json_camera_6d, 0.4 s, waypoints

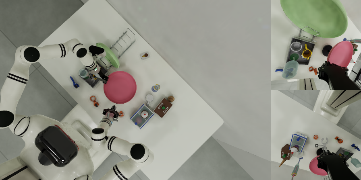R -130 116 1201, 9 -27 96, -96 -28 1, 12. L -180 -49 1233, 24 43 87, 87 30 -39, 4. Camera 1354, 1 -7 -100
{"right": {"position": [-0.130, 0.116, 1.201], "rotation": [-0.270, 0.919, 0.288, -0.959, -0.285, 0.009], "gripper": 0.012}, "left": {"position": [-0.180, -0.049, 1.233], "rotation": [0.428, -0.851, 0.304, 0.870, 0.297, -0.394], "gripper": 0.004}}

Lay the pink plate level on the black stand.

{"right": {"position": [-0.133, 0.116, 1.202], "rotation": [-0.278, 0.914, 0.295, -0.955, -0.295, 0.013], "gripper": 0.000}, "left": {"position": [-0.180, -0.050, 1.234], "rotation": [0.429, -0.852, 0.300, 0.870, 0.299, -0.392], "gripper": 0.000}}
